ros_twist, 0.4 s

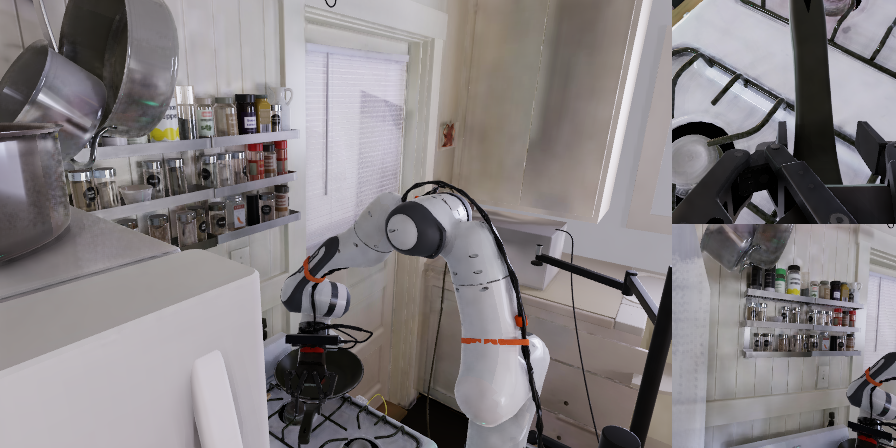R 428 99 89, -40 59 -70, 84 55 -2, 54. Camera -179 746 837, 60 -75 -28, -78 -62 0

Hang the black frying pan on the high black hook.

twist: {linear: {x: -0.001, y: 0.000, z: 0.001}, angular: {x: -0.01, y: 0.00, z: 0.01}}
gripper: {position: 0.001}
